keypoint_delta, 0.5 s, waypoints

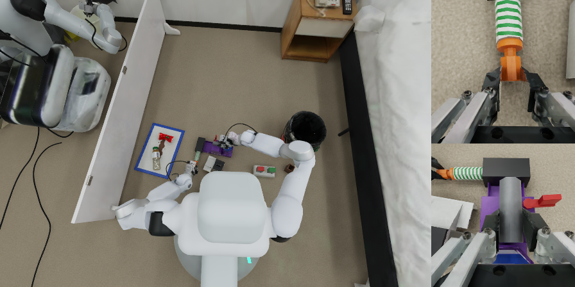R 22 1352 458, -62 77 14, 23 1 97, 24. L -147 1474 331, 14 83 55, 96 1 -27, 22. Camera 1491, 0 95 32, 100 0 0

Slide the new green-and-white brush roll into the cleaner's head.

R500500500506501524495500477 L509499538480499505522500493
